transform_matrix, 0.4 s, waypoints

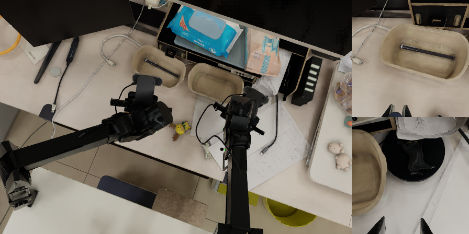R 471 -259 90, 58 -12 -80, -25 -97 -4, 32. L 411 41 164, 73 24 -63, 20 -97 -14, 10. Camera 174 -139 1044, 22 7 -97, 33 -94 0
right matrix: 0.773 -0.250 0.583 0.471 -0.223 -0.967 -0.120 -0.259 0.594 -0.037 -0.803 0.090; gripper: 0.032
left matrix: 0.648 0.202 0.734 0.411 0.029 -0.970 0.242 0.041 0.761 -0.136 -0.635 0.164; gripper: 0.010

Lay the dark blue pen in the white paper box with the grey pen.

right matrix: 0.607 -0.731 0.312 0.371 -0.679 -0.681 -0.275 -0.211 0.413 -0.045 -0.909 0.080; gripper: 0.033
left matrix: 0.682 0.268 0.681 0.442 0.179 -0.963 0.200 0.066 0.709 -0.014 -0.705 0.233; gripper: 0.000
